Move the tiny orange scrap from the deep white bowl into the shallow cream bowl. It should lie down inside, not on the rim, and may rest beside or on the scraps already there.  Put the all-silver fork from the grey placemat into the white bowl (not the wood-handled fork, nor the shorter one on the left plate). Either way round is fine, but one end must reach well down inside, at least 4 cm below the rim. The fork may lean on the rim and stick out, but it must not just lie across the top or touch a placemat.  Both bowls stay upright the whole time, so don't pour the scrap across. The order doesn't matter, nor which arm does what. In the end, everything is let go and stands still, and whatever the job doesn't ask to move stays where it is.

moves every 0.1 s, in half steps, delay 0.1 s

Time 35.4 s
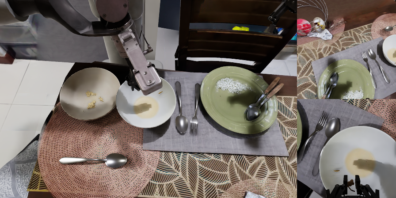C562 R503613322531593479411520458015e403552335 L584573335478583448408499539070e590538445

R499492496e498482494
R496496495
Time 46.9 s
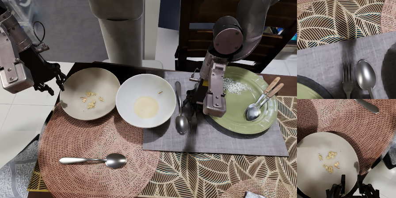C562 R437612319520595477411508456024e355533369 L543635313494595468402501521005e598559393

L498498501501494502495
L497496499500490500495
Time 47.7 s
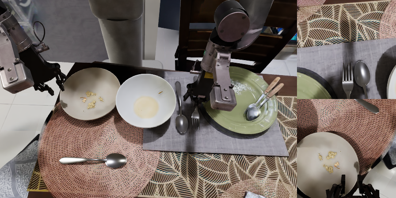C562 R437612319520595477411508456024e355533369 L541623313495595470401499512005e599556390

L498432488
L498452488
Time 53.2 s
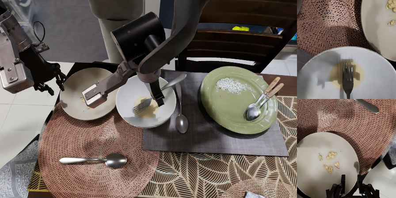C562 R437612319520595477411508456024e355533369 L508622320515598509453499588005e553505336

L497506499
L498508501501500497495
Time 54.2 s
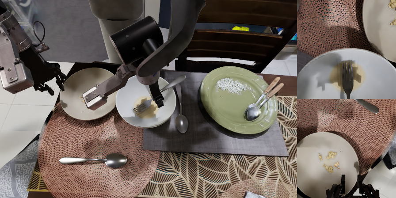C562 R437612319520595477411508456024e355533369 L508624320516598509453499588005e551506335

L500500500500500500518
L500500500500500500514
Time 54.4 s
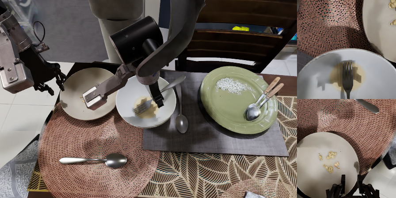C562 R437612319520595477411508456024e355533369 L508624320516598509453499588019e551506335

hold
hold
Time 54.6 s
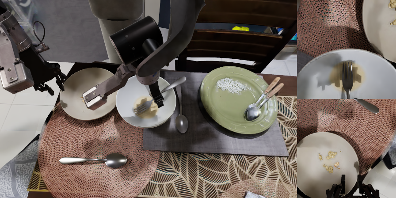C562 R437612319520595477411508456024e355533369 L508624320516598509453499588022e551506335

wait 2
L500488500
L500478500
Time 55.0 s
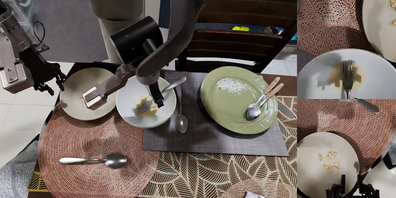C562 R437612319520595477411508456024e355533369 L508623320516598509453499588022e551505336

L502452499496500508500
L502432499494500513500
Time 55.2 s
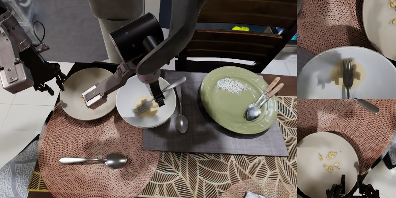C562 R437612319520595477411508456024e355533369 L509621320516598509453499588022e553504337

L505426496489500517500
L508428497486500522500
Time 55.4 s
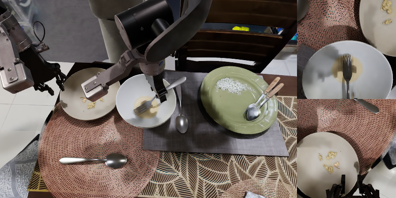C562 R437612319520595477411508456024e355533369 L509614320511599507453499588022e558500341

L506444498489500518500
L502462499494500513500e535480534
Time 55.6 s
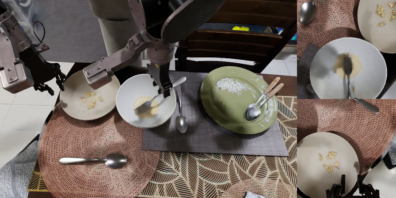C562 R437612319520595477411508456024e355533369 L510607320504600502453500588022e565497346

L498482501496500506500e512486517
L502492499
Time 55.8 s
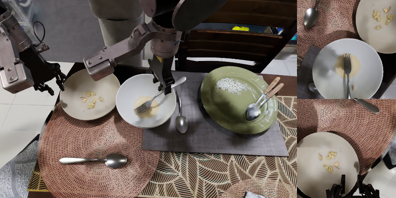C562 R437612319520595477411508456024e355533369 L510604319500600500453500588022e569495349

hold
hold
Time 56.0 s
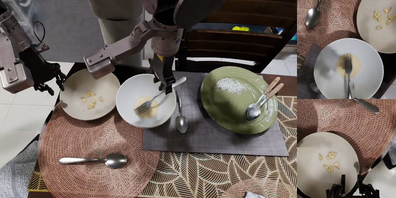C562 R437612319520595477411508456024e355533369 L510604319500600500453500588022e569495349

hold
hold
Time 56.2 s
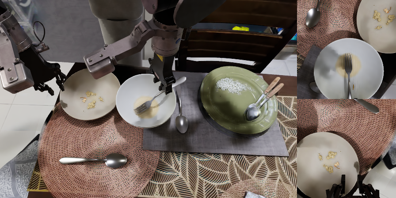C562 R437612319520595477411508456024e355533369 L510604319500600500453500588022e569495349

hold
hold
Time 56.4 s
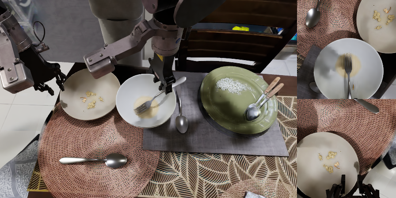C562 R437612319520595477411508456024e355533369 L510604320500600500453500588022e569495349

hold
hold
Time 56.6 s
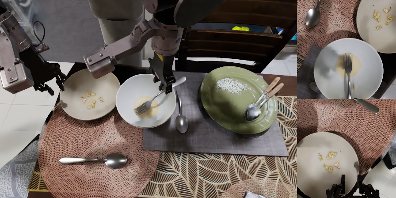C562 R437612319520595477411508456024e355533369 L510604320500600500453500588022e569495349

hold
hold
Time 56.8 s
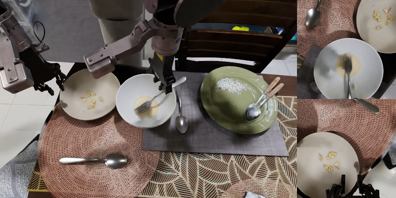C562 R437612319520595477411508456024e355533369 L510604320500600500453500588022e569495349

hold
hold
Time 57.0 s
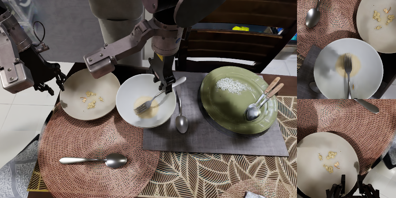C562 R437612319520595477411508456024e355533369 L510604320500600500453500588022e569495349

hold
hold
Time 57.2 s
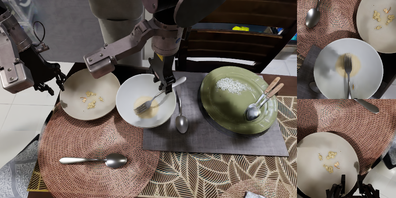C562 R437612319520595477411508456024e355533369 L510604320500600500453500588022e569495349

done
